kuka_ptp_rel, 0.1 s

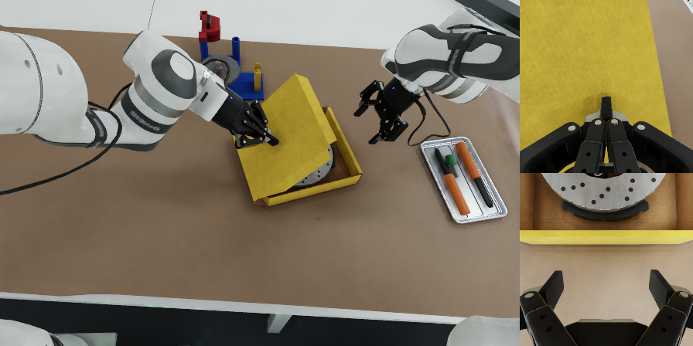R joints -27 20 34 -115 17 127 -113, 563 -263 68, -14 40 -91, 94 33 0, 87. L joints -6 12 -29 -121 -64 132 116, 462 -26 139, -15 -77 -62, -98 18 0, 0. Camera -9 7 837, 49 -1 -87, 4 -100 4

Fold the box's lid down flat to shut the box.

R: PTP_REL {A1 0.03, A2 0.09, A3 0.04, A4 -0.13, A5 0.03, A6 0.20, A7 -0.04}
R: GRIP(87.5)
L: PTP_REL {A1 -0.28, A2 0.28, A3 -0.05, A4 0.26, A5 0.35, A6 0.51, A7 -0.39}
